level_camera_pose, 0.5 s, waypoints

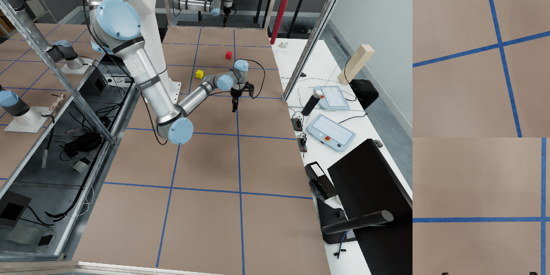R 184 856 844, -1 100 0, -8 0 -100, 87. L 192 805 1951, -4 98 17, -27 15 -95, 88. Camera 1006, 0 82 57, 100 0 0
R546714461499600500492500400087 L548701738496598517473515405088

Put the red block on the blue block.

R546714461499600500492500400088 L555725688500600504461504408088
